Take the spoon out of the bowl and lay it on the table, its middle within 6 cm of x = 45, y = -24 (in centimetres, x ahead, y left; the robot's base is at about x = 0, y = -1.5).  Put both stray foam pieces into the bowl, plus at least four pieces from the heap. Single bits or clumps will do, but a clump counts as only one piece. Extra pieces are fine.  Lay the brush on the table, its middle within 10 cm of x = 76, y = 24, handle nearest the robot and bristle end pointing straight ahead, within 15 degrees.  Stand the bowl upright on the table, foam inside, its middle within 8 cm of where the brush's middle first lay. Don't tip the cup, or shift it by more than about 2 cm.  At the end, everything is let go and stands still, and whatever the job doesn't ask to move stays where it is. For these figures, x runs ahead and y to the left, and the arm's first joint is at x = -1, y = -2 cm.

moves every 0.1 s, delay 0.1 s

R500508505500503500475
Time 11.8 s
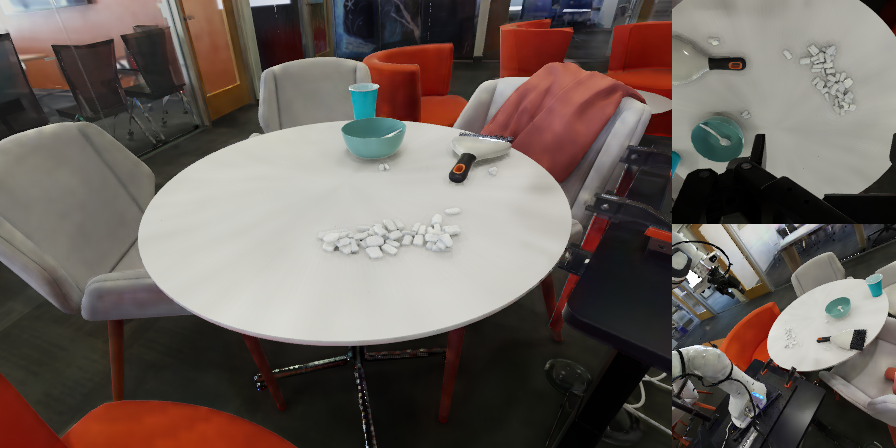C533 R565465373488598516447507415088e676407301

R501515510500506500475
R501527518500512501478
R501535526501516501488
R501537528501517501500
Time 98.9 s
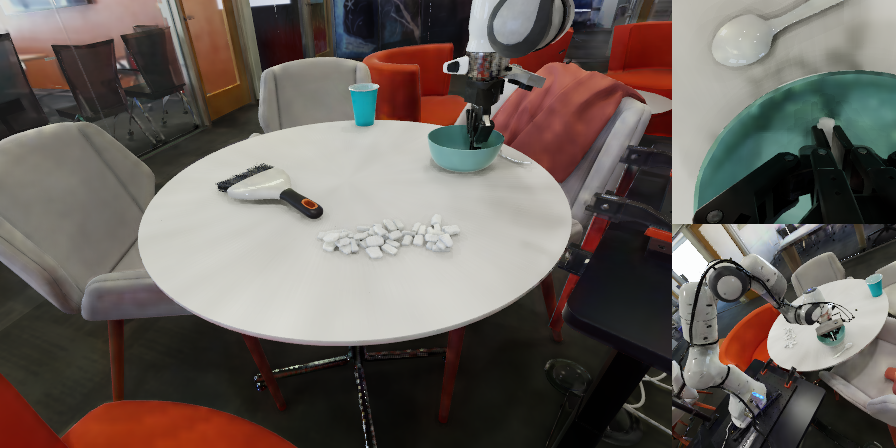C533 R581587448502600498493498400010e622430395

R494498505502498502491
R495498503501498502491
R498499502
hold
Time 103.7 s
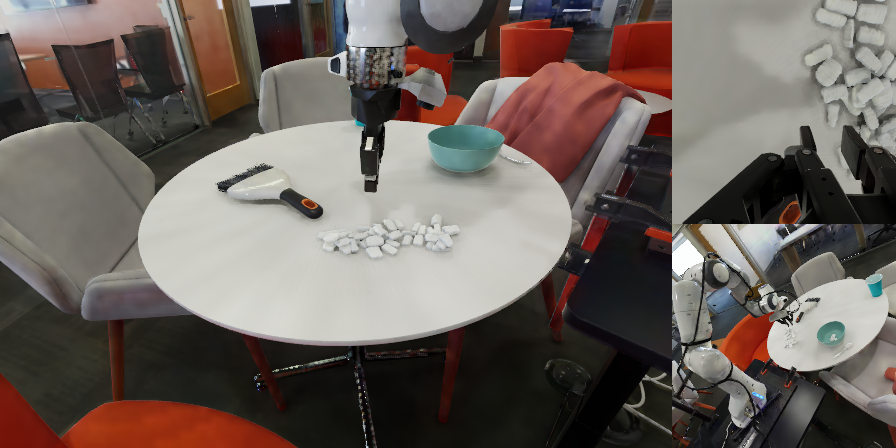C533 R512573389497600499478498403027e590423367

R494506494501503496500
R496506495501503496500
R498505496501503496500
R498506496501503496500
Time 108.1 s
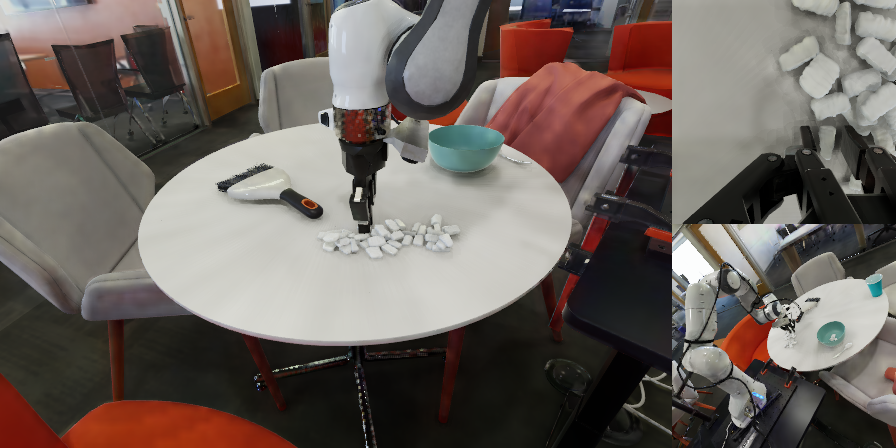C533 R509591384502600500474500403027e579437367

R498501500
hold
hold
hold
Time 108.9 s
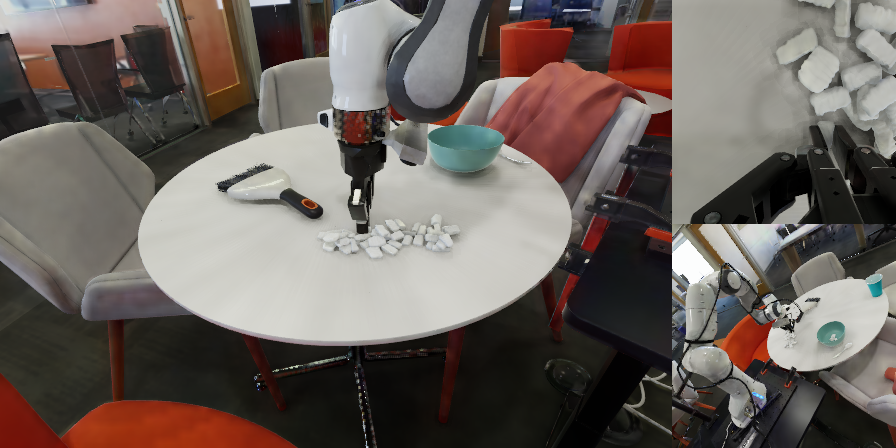C533 R508592384500600500475500403010e579437367

R501501501500500500494
R501502501500500500493
R501492501500500500494
R501483501
R509467509
R517452517500498500494
R528448525500497499494
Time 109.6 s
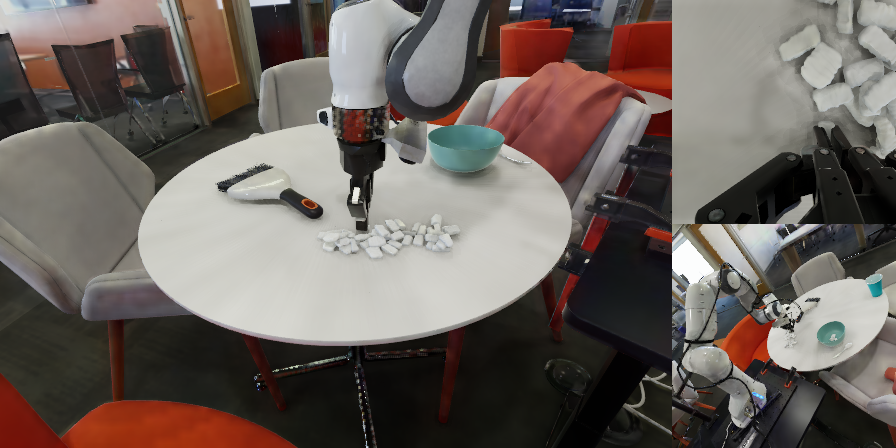C533 R508590386499600501474500403007e580436368

R539449528499495498494
R546455526498494498494
R540465515498495498494
R540470513497495497494
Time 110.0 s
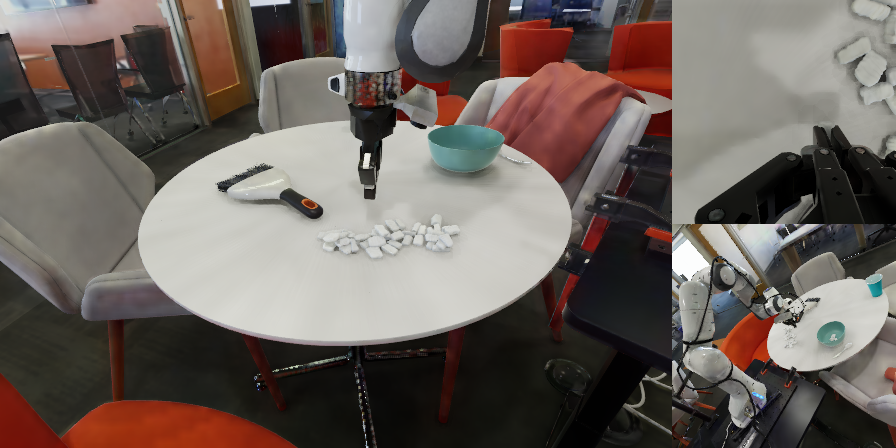C533 R514580397498600502476502403007e587429370

R540473514498495497493
R541473518498494498493
R536476514498495498493
R537476516498495498494
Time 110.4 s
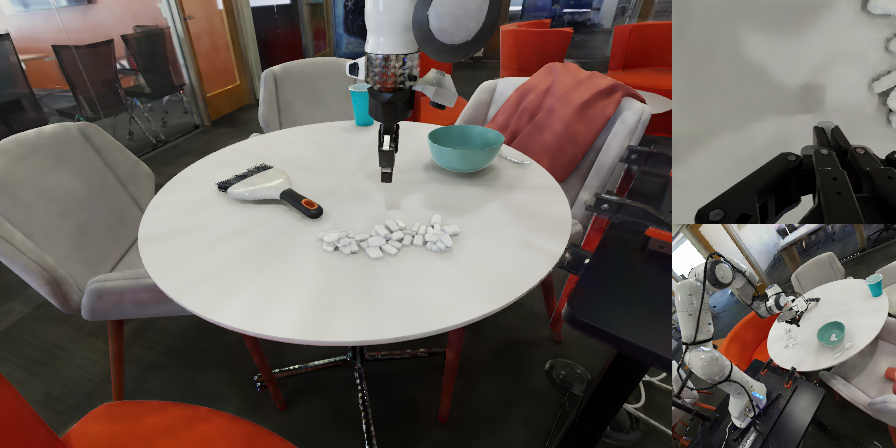C533 R523576404499600502479502402007e593425373

R538477517498494498493
R541477521498494498494
R535478515498495498494
R536479516498495498493
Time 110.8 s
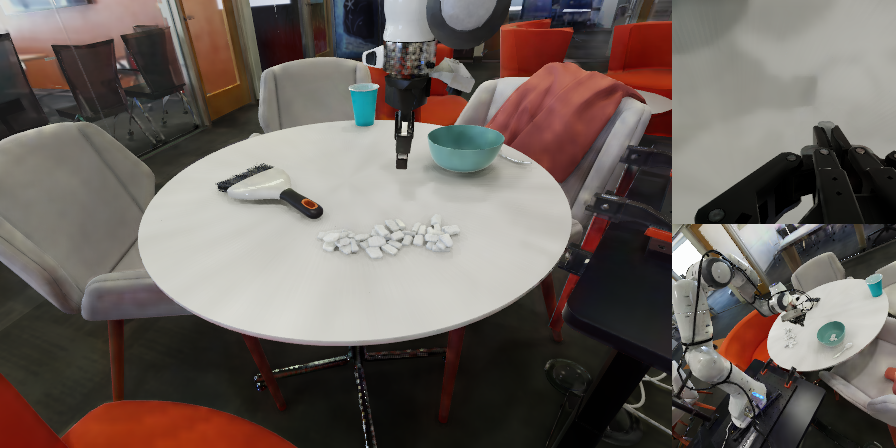C533 R531574413499600502482502402007e598422376

R536480516497494498493
R540480519497494498493
R534482514497495498493
R535483516498495499493
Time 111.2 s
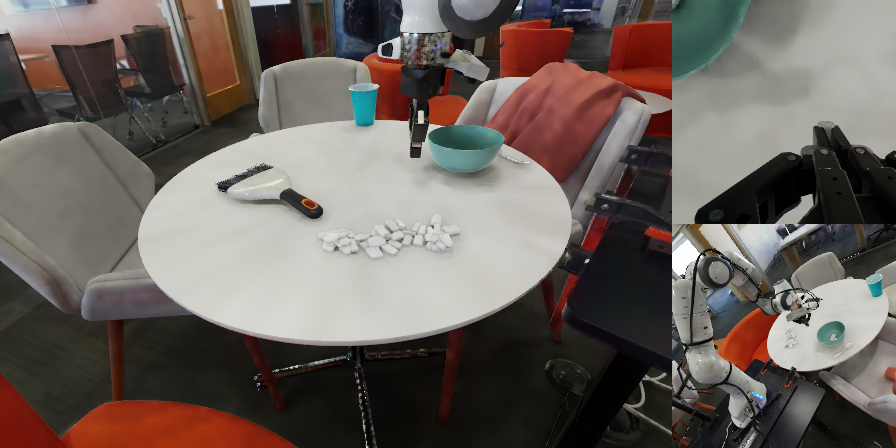C533 R540572421499600502485502401007e604421378

R535484516498495499493
R538484519497494499493
R531484513497495499494
R532486515497495499493
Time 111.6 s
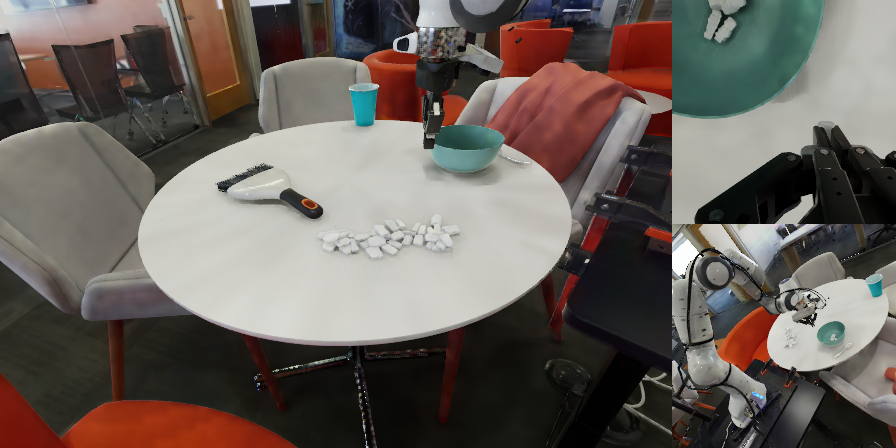C533 R549572430499600502488502401007e609420381

R533487516497495498494
R535489520497494498493
R528488515497495499493
R528492519498495499493
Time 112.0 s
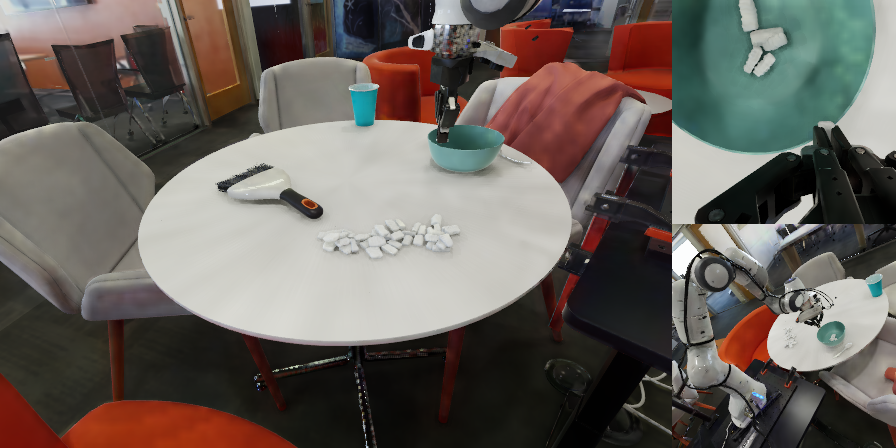C533 R558572437499600502491502400007e614420384

R527497521498495499493
R529501525497495499493
R523502520497495499493
R520511518497495499494
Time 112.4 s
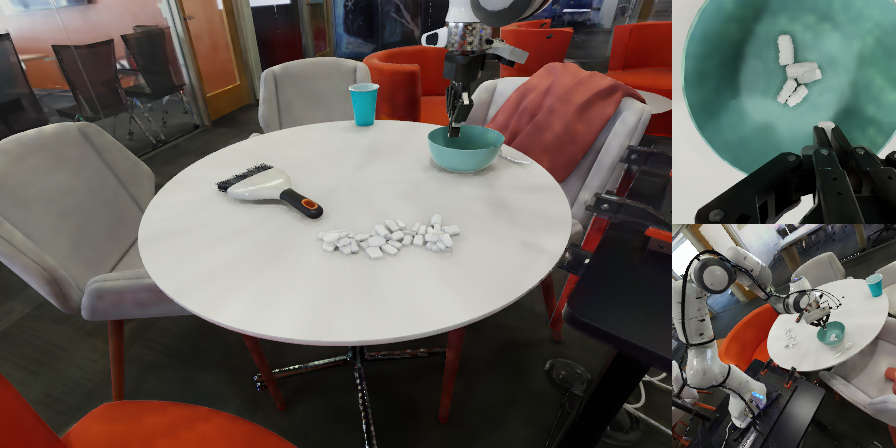C533 R566572444500600502494502400007e617421387

R516516514497495499493
R513519512497495499494
R509515510498496500494
R505513508499496500494
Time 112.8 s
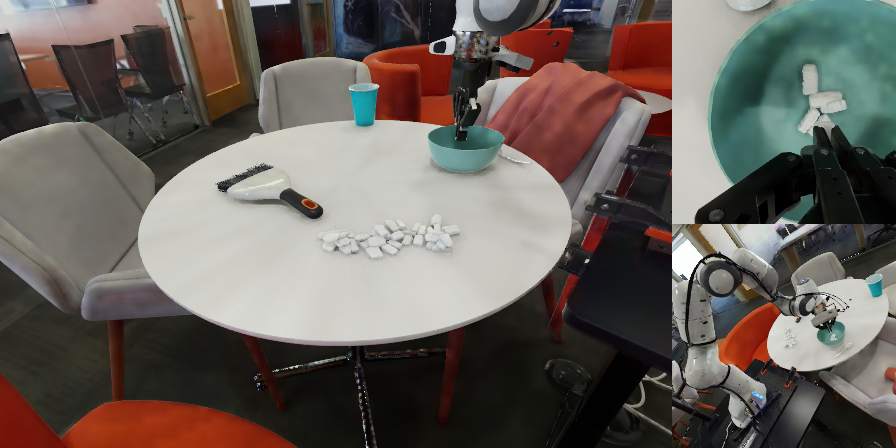C533 R572577449500600501496501400007e619425390

R502511506499497500494
R500510504500496501493
R499508504500496501494
R499507503500497501494
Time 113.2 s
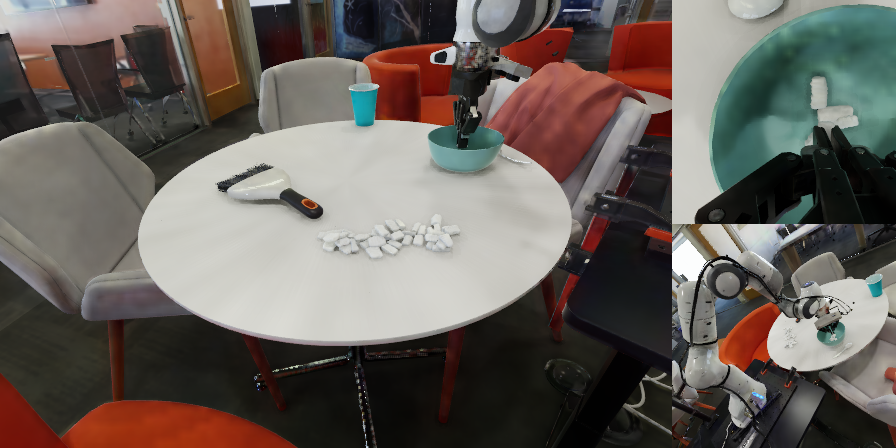C533 R573582450501600500497500400007e619428393

R499506503500497501493
R498506503500497501494
R498505503501497501494
R498504503501497501494
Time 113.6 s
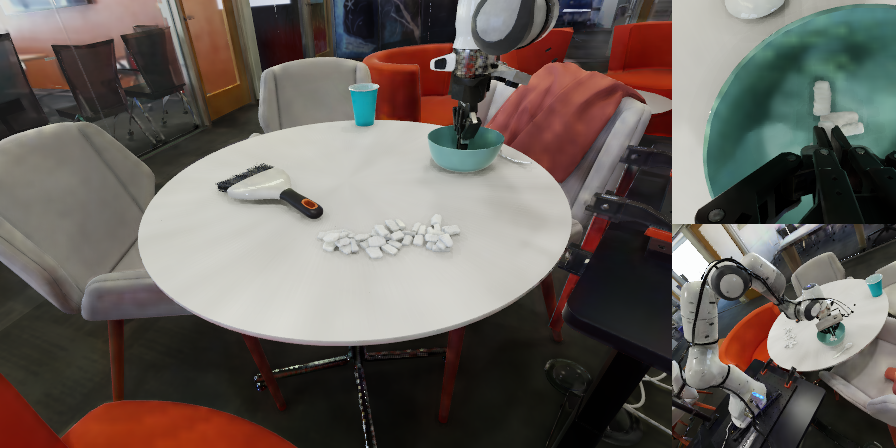C533 R574585450501600499497499400007e618430395

R498502503
R498499503
R497497503
R497495502
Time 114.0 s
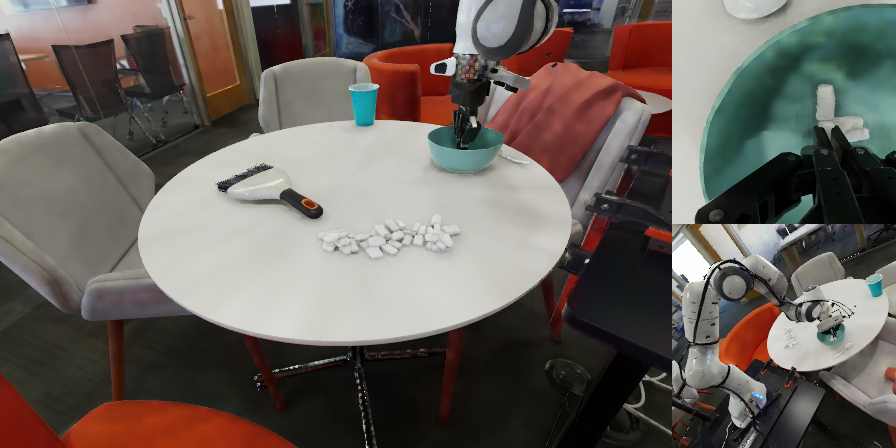C533 R574587450501600499498499400007e618432396

R497495502
R498495501
R498496500
R499496499
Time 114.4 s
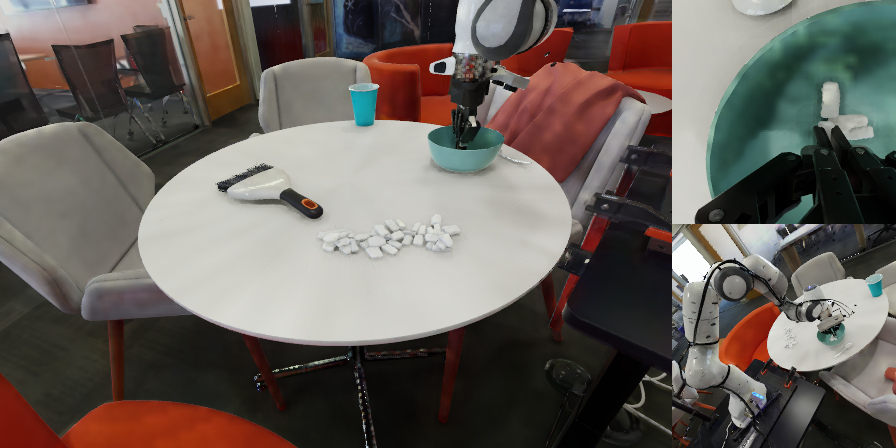C533 R573587451500600500499500400007e618432396

R499497498
R500497498
R500497499
R501497499
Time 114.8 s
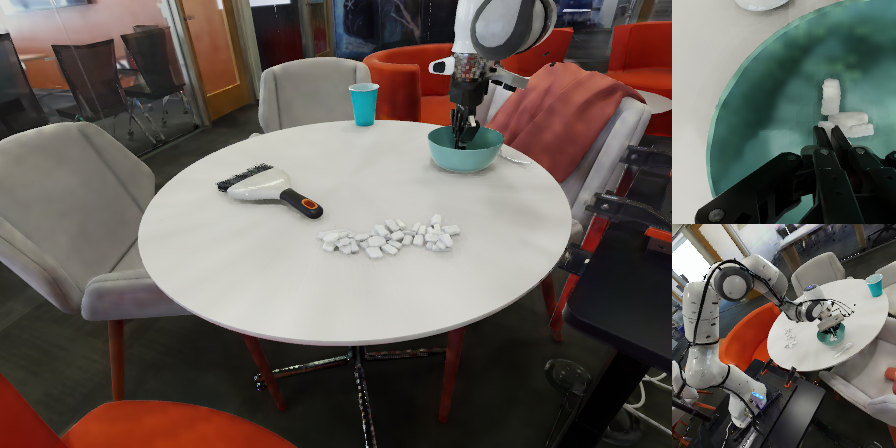C533 R573587451500600500500500400007e618432396

R502497499
R502498499
R502498498
R502499497
R502500497
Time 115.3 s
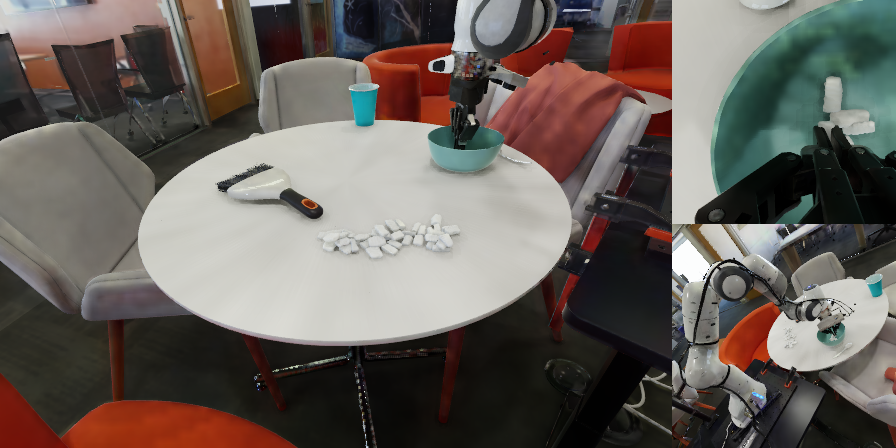C533 R573586451500600500500500400007e618432395

R502500497
R502500498
R502499498
hold
hold
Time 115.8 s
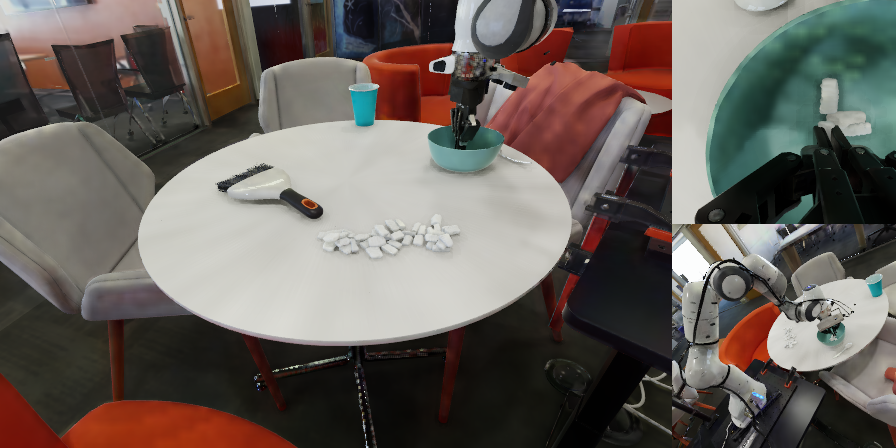C533 R573586451500600500500500400007e618431395

hold
hold
hold
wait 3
R499500500500500500530
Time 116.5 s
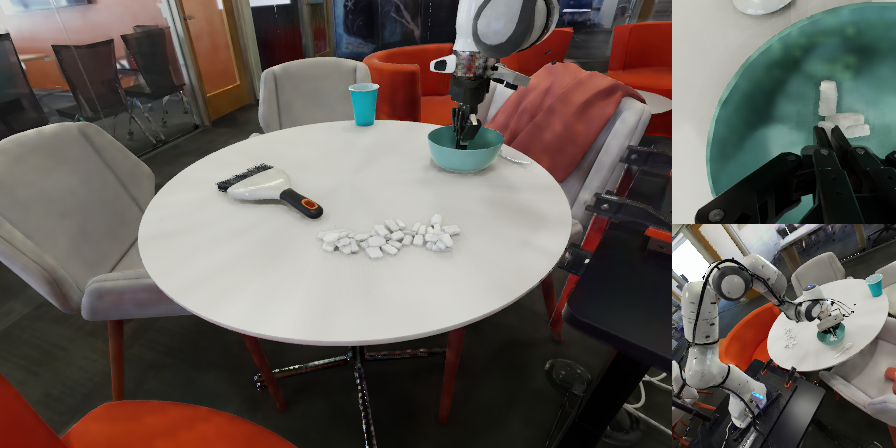C533 R573586451500600500500500400007e618431395

R499499500500500500530
R499499500500500500528
R500498500500500500518
R500490500500500500509
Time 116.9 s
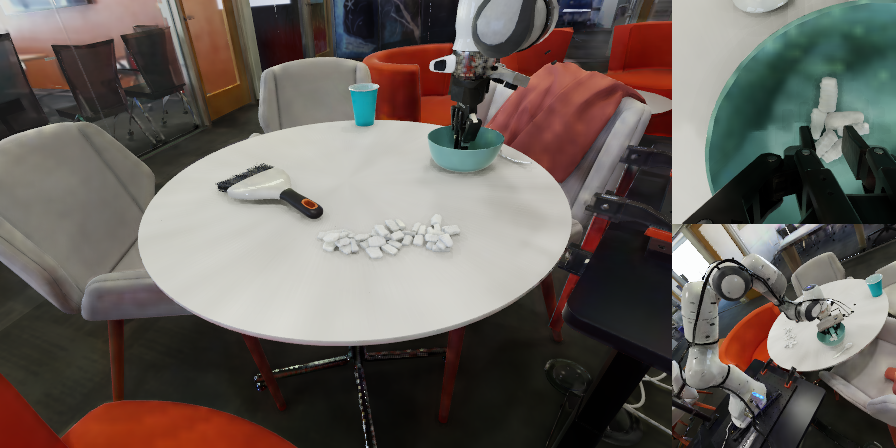C533 R573586450500600500500500400032e619431395

R500481500
R494466489499499500500
R488454478499497499500
R483455467499496499500
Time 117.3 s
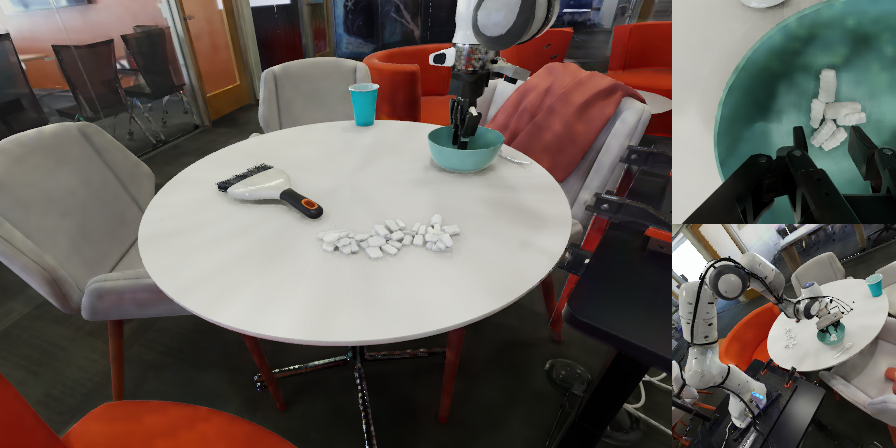C533 R572581450499600501501501400037e619428393

R480461461499496499500
R480468457499496499500
R486480468
R485486467499499498500
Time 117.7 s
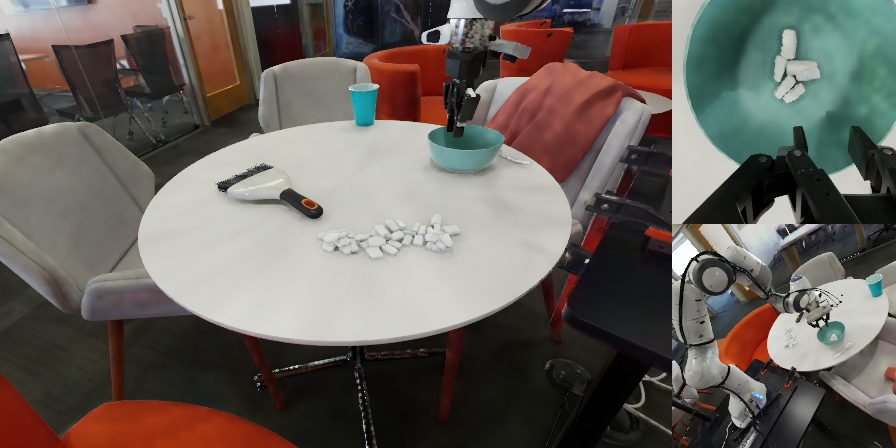C533 R565570441499600500508500400037e620419386

R482489466499499498500
R477490462500499499500
R481491470
R480492469500500499500
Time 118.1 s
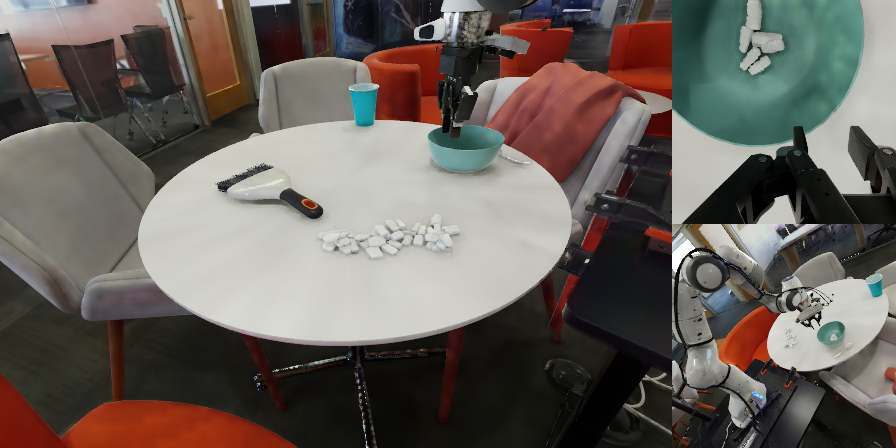C533 R559567431499600500511500401037e618416382

R479494468500499499500
R475495464500499499500
R480496472
R478498471501499500500
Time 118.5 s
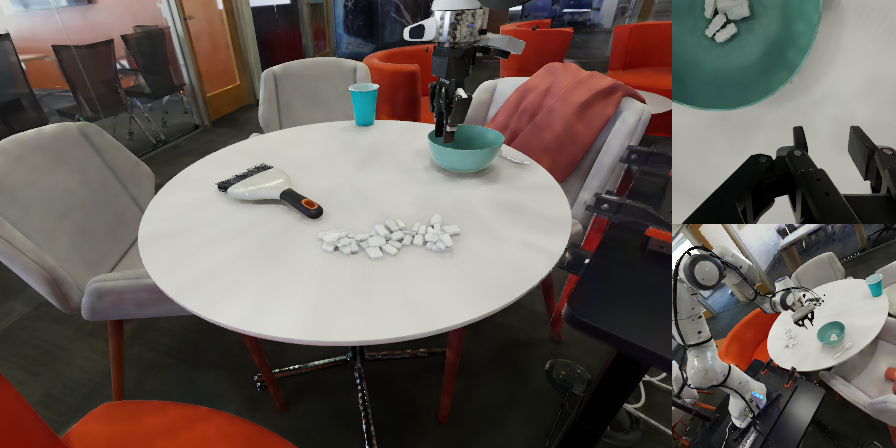C533 R552566422500600499514499401037e615414378

R477500470501499500500
R474501465501498500500
R478501473
R476503472502499500500
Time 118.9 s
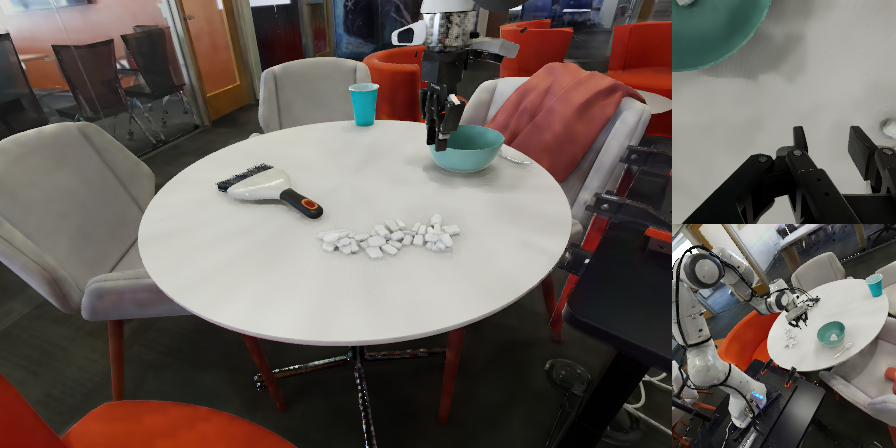C533 R546566412501600498517498402037e611414375

R475505472502498501500
R472508468502498501500
R477508476
R475513475502499501500
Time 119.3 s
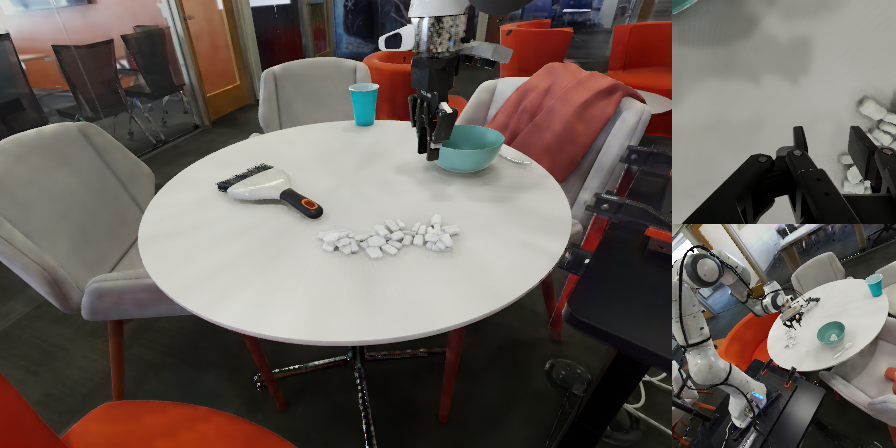C533 R540567403501600499521498402037e607414372

R474517475501498502500
R472520474
R475519479501499502500
R477520484
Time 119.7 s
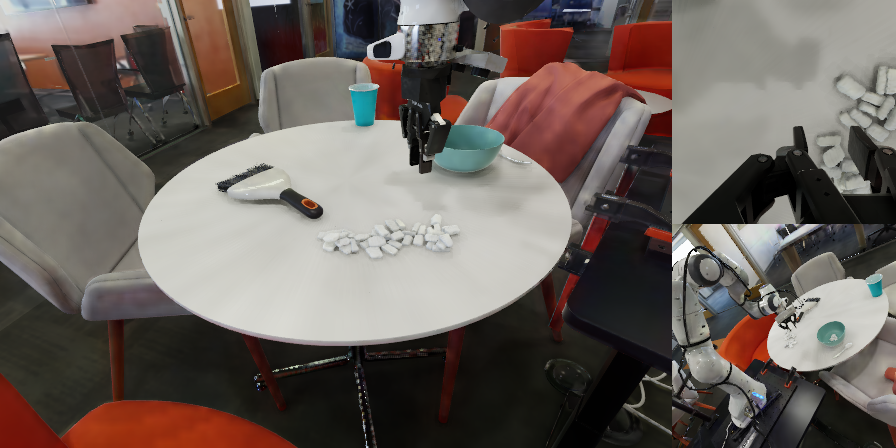C533 R535568394501600499524498403037e603415370

R477519489502499502500
R478519492
R478518493
R480518495
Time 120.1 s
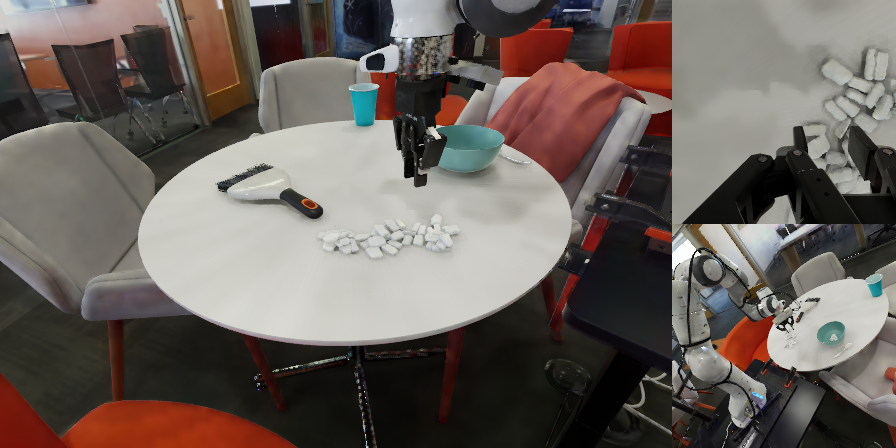C533 R531571388501600499526499403037e600416369

R481517497
R482517499
R483516500
R484517501
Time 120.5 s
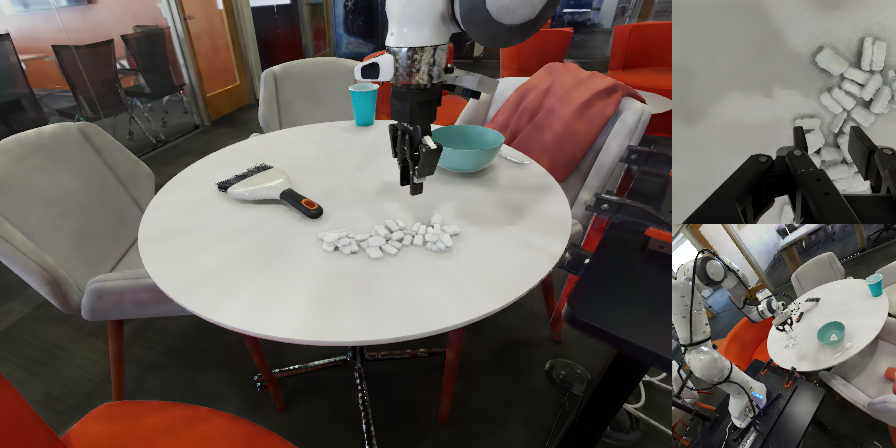C533 R529574386501600499526499404037e597418369

R485517501
R486515502
R487513503
R487511504
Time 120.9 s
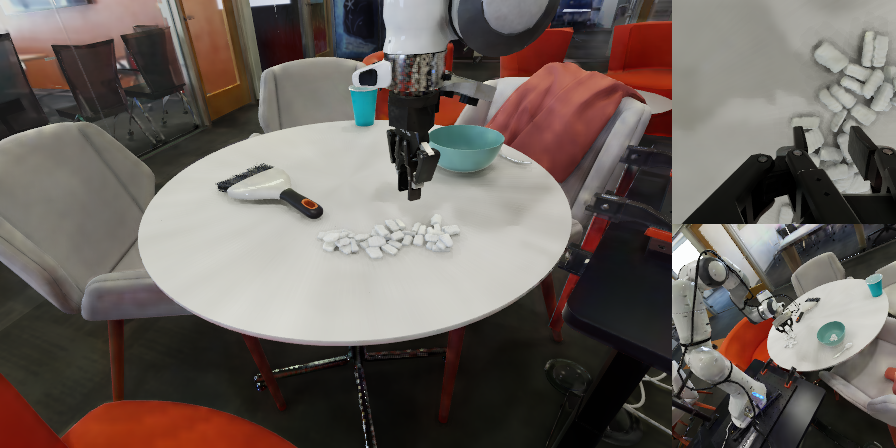C533 R529576385501600499526499404037e595420369

R487510504
R489509503
R493507502
R496504501
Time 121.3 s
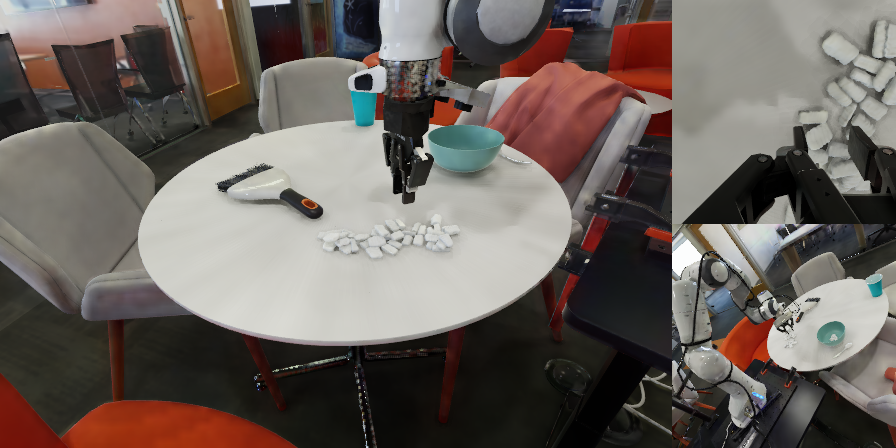C533 R526578386500600500525500403037e593421370

hold
hold
R501497500
R502497500
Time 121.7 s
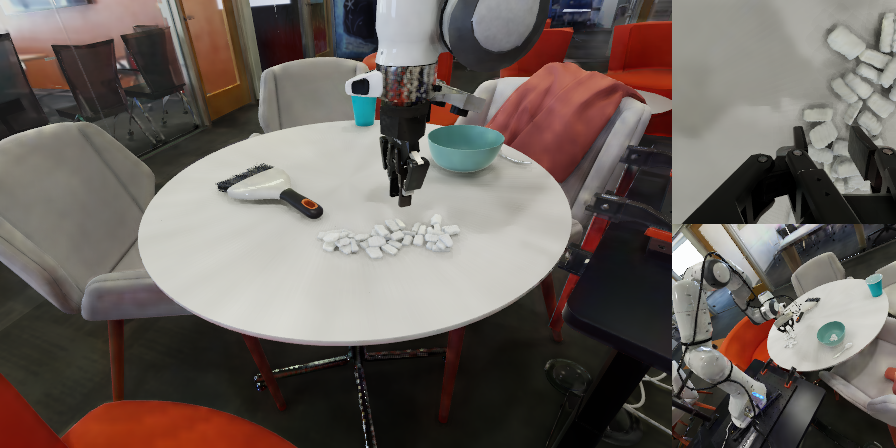C533 R525579386500600500525500403037e592423370

R502498499
R502498499
R502498499
R502498499
R502498499
R502498499
R503506499500498499500
R505515498500497499500
R505522498499496499500
R504527498499496500500
R501528498499496500500
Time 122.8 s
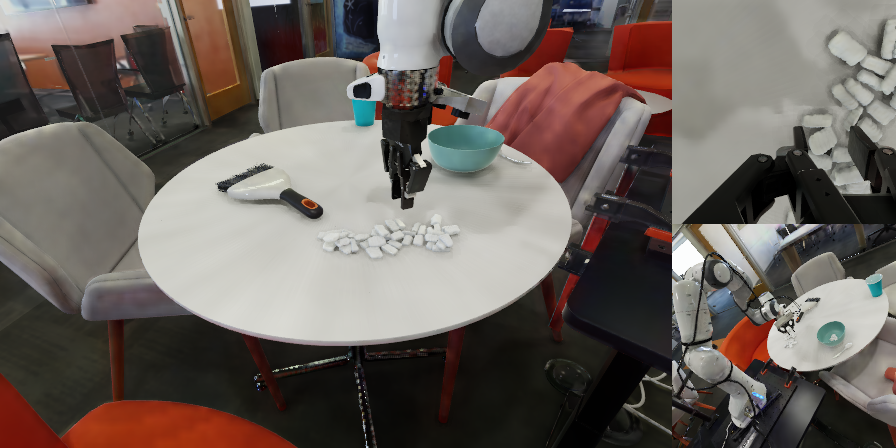C533 R526581386500600501527500404037e592424370

R499526499499496500500
R496522500
R494519502
R494515503
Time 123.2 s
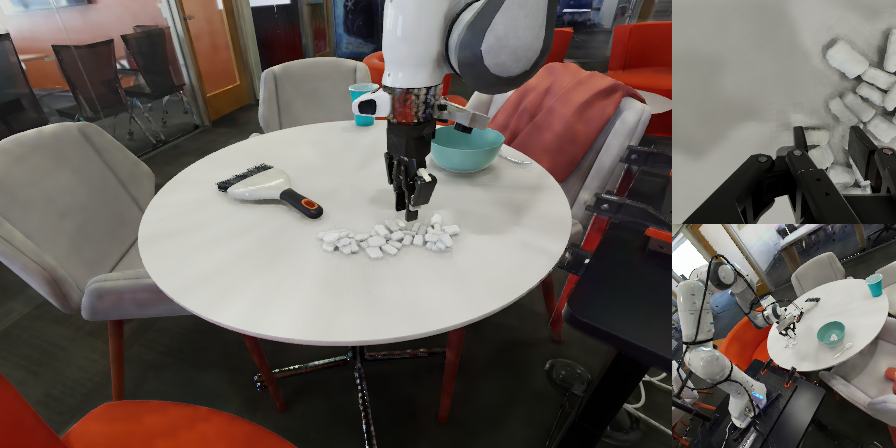C533 R528586385501600500529499404037e590427372

R494515503
R494515503
R495515503
R495515502
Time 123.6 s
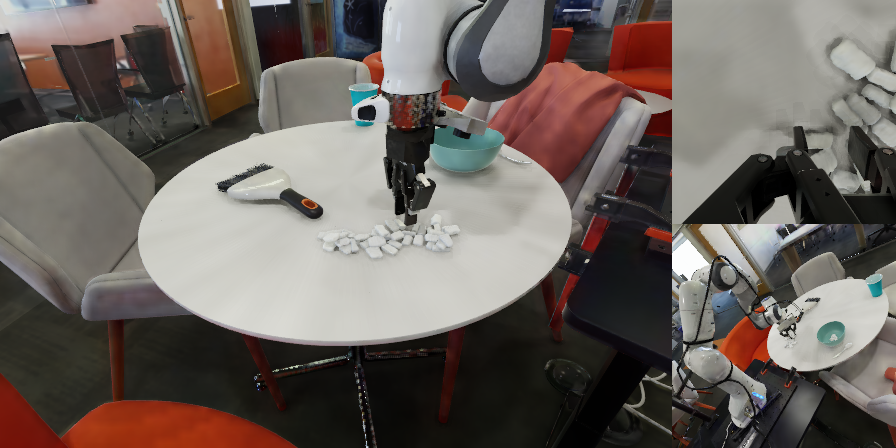C533 R528588385501600500529499404037e588429372

R495513502
R495511502
R495509503
R495508503
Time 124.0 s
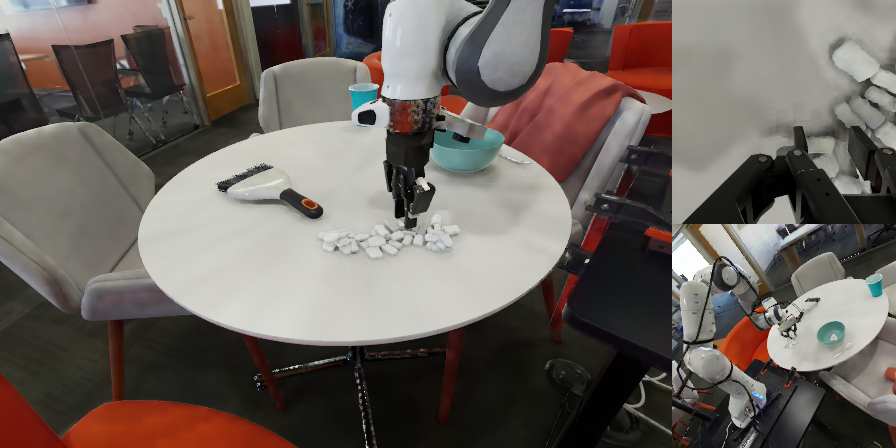C533 R528590385501600500529499404037e587430372

R495508502
R497506501
R498504501
hold
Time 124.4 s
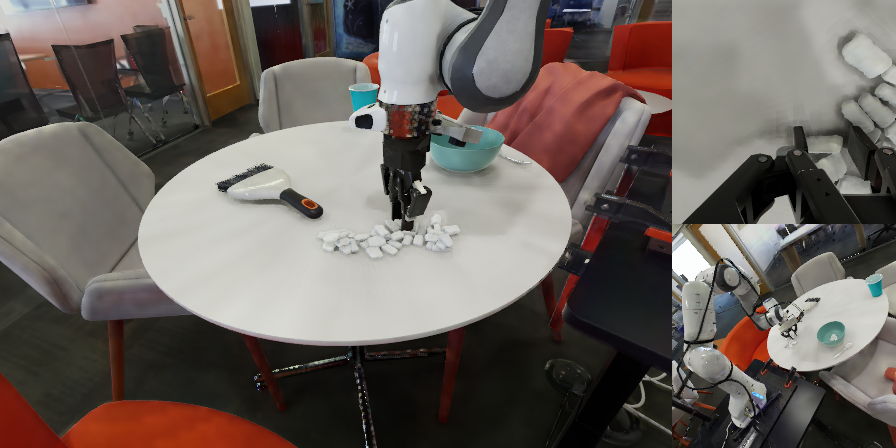C533 R526592386500600500530500405037e586432373

hold
hold
hold
hold
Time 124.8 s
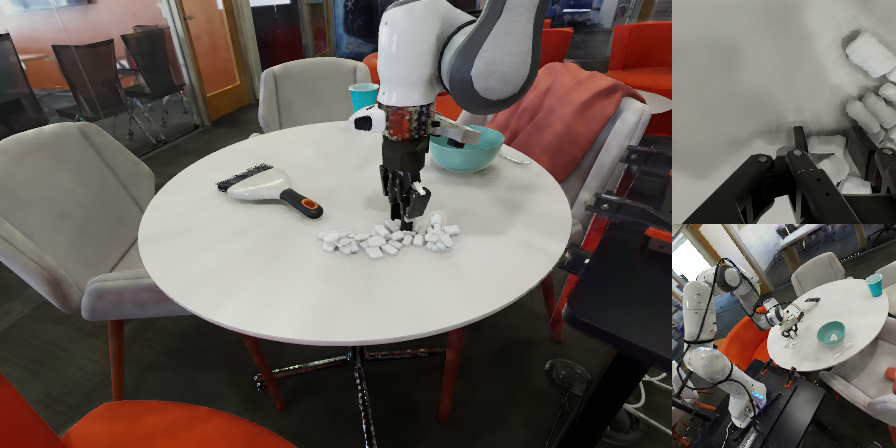C533 R526592386500600500531500405037e586432373

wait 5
R501499499500501500464
R501499499500501500464
R502499499500501500467
R503497499500501500477
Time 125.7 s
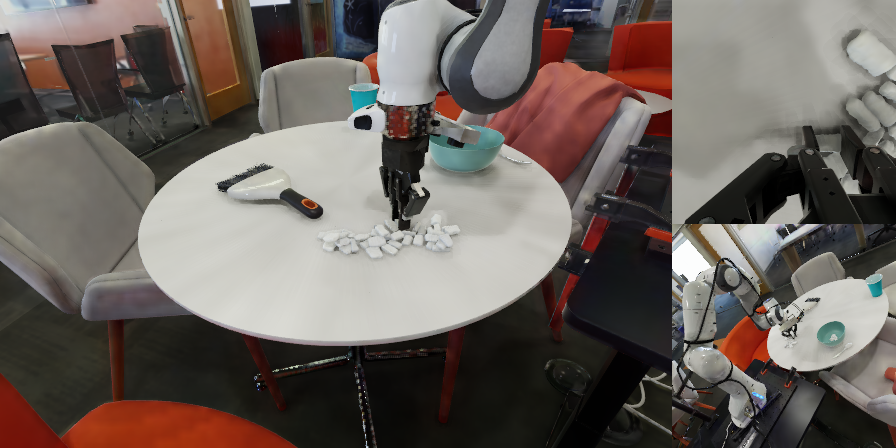C533 R526592386500600500531500405023e586432373

R503497499500501500479
R503497498500501500479
R503488499500501500479
R503479499
R509461508500506500490
R517446516500511500490
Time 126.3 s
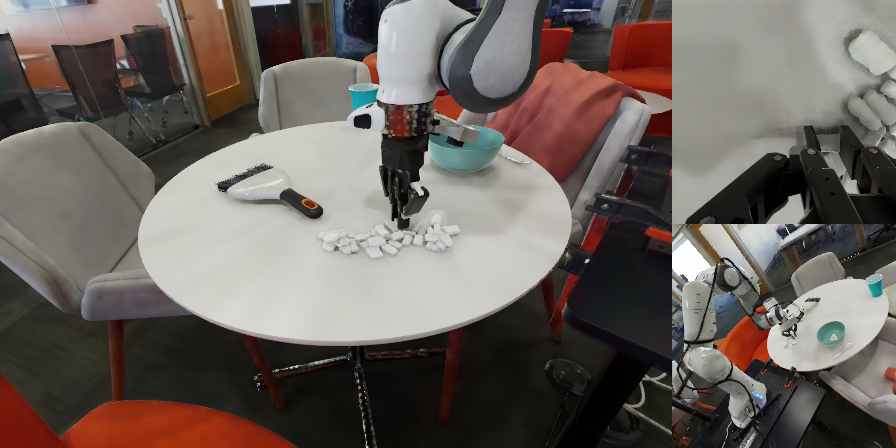C533 R525591387500600500531500405022e587431373

R532439529499517499490
R544438538499520498490
R549449539499519497490
R548460534499516497490
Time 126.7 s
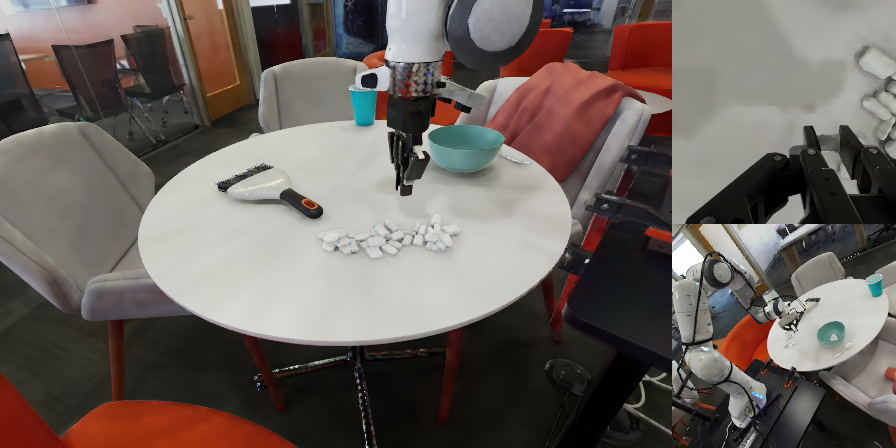C533 R530577397498600501515501401022e596422373

R545469528498515497490
R533478515498510498490
R531482515498510498490
R532483517498511498490
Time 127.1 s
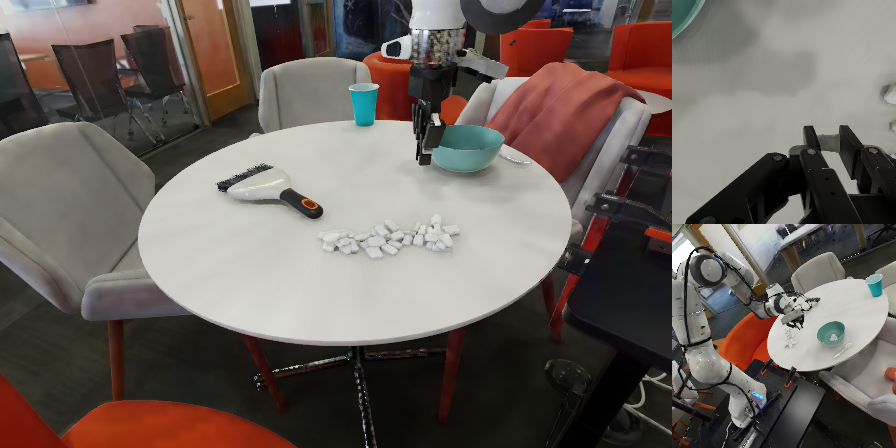C533 R540570409498600501501501400022e605416374

R536483523498512498490
R531485518498510498490
R533487520498510498490
R534488521498511497490
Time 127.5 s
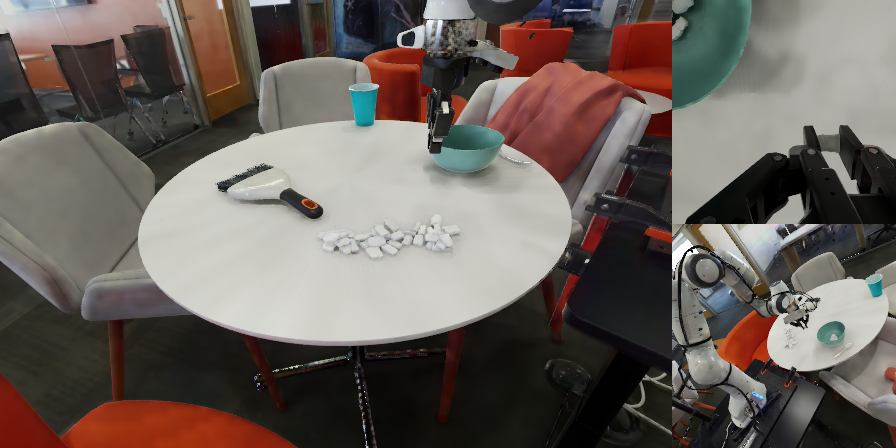C533 R548568417498600501489501401022e609415375

R538489525498512497490
R532490519499510497490
R532492521499510498490
R532495522498511498490
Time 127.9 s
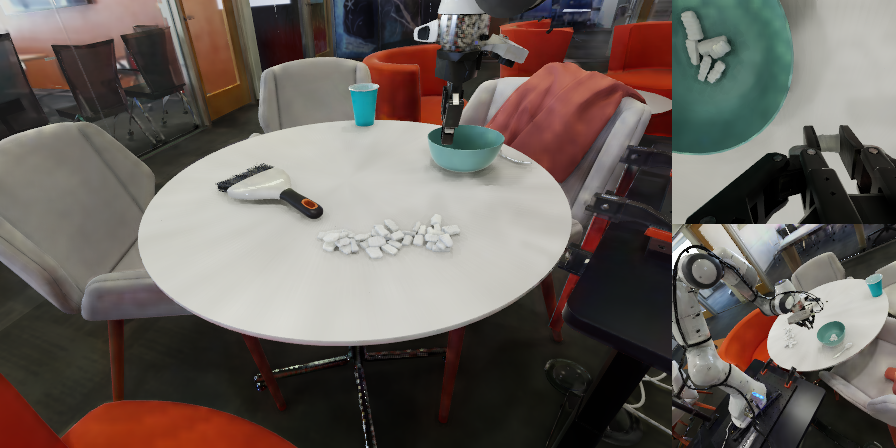C533 R556568425499600501479501402022e613414377

R535497526498513499490
R528496520498510499490
R528502522498510499490
R527507522498511499490
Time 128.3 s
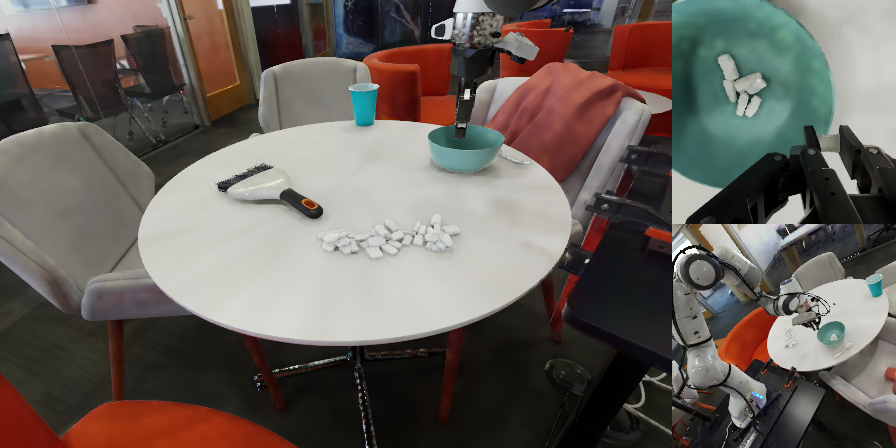C533 R566568432499600501468501405022e616414379

R529513526498513499490
R522513520498510499490
R517520518498510500490
R512524514499510500490
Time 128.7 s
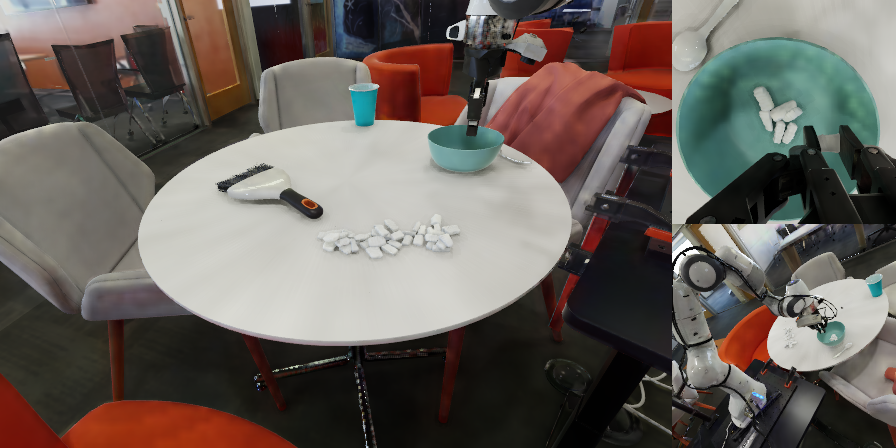C533 R575570439500600501459501409022e618416381

R509526513499511501490
R505522510499509501490
R502521507499508501490
R499519506500507501490
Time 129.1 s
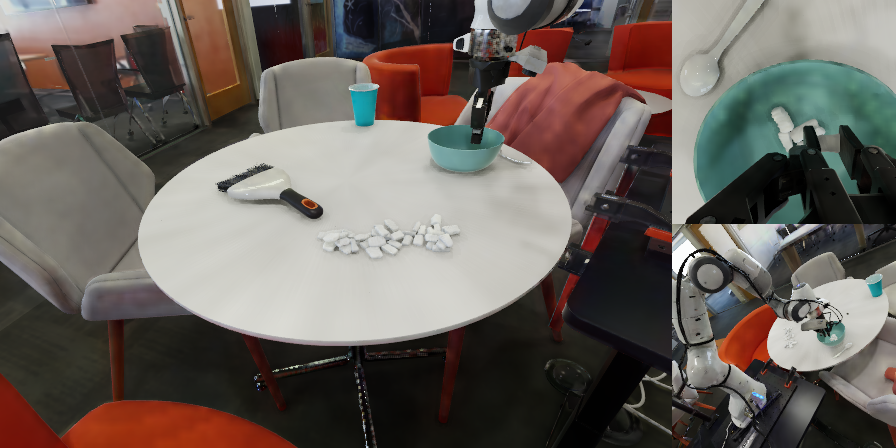C533 R579576442501600500453500412022e617420385

R498517504500506501490
R498514503500505501490
R497513503500504500490
R497512502500504500490
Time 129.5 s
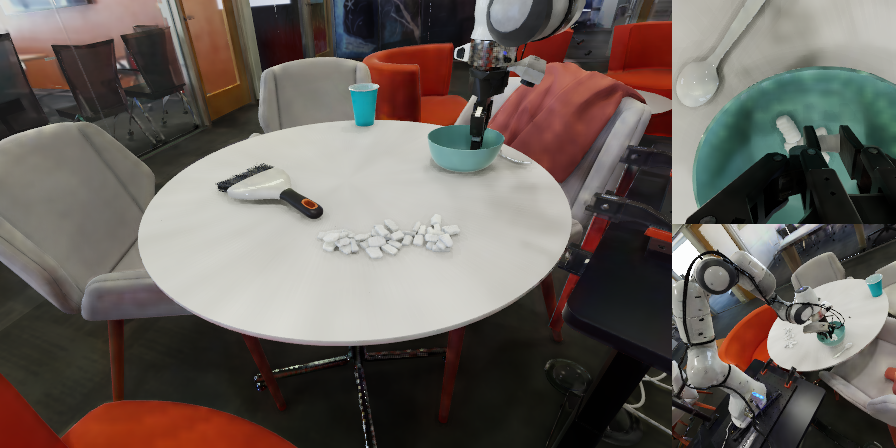C533 R579581443500600500451500413022e616423388

R496511502500504500490
R496511502500503500490
R496510501500503500490
R496508501
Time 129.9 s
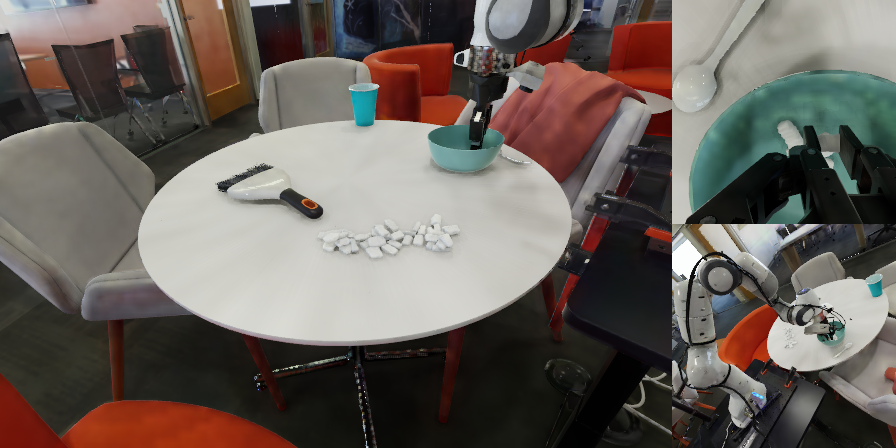C533 R580583443500600500450500413021e616425389

R496505501
R496503501
R496502501
R496502501
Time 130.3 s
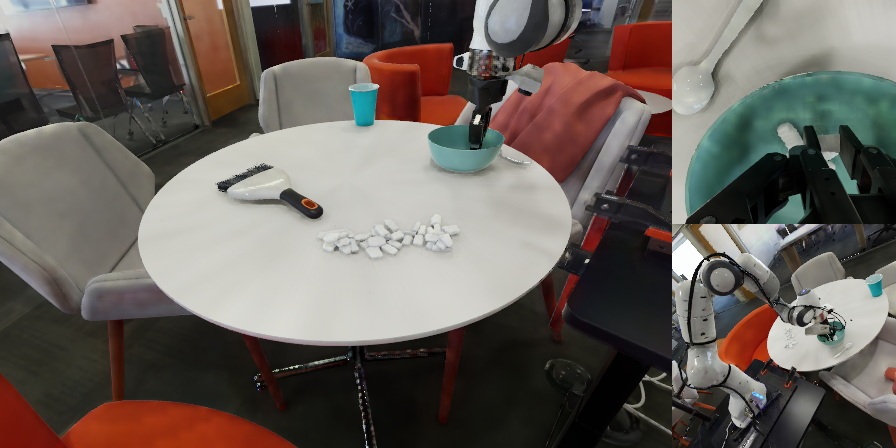C533 R579585443500600500450500413021e615426390

R496502501
R497502501
R498501501
hold
